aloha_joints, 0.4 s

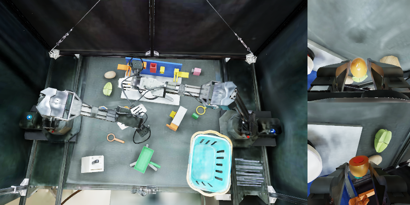R joints -15 34 -19 -15 44 81, 192 122 102, 32 43 -84, -12 90 42, 35. L joints -3 23 10 22 79 36, 64 121 62, 40 32 -86, -65 76 -2, 33. Camera -192 -20 1043, 30 0 -95, 3 -100 1
[-0.059, 0.406, 0.178, 0.385, 1.385, 0.630, 0.53, -0.269, 0.592, -0.334, -0.270, 0.776, 1.421, 0.57]

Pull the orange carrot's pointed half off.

[-0.057, 0.417, 0.167, 0.371, 1.387, 0.642, 0.00, -0.266, 0.589, -0.336, -0.284, 0.764, 1.432, 0.00]
